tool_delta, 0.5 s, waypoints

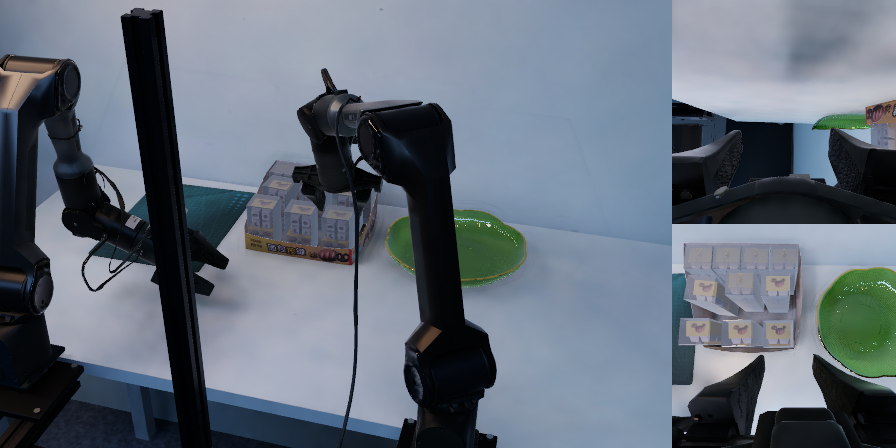R 9 672 1172, 11 91 40, 97 0 -26, 59. L -198 738 1062, 89 43 -17, 17 3 98, 71. Camera 803, 0 52 86, 100 0 0

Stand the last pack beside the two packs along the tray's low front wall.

R498503485500499501499 L494498499501498503501
